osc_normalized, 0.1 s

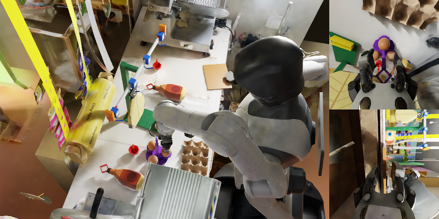R 182 -421 4, 82 57 0, 0 0 100, 36. L 389 99 106, 0 0 -100, -39 92 0, 51. Camera 239 700 1335, 14 -53 -84, -97 -26 1

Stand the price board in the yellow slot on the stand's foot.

[-0.003, 0.002, 0.001, 0.005, 0.003, 0.009, 1.00, 0.000, 0.000, 0.000, 0.000, 0.000, 0.000, 0.15]
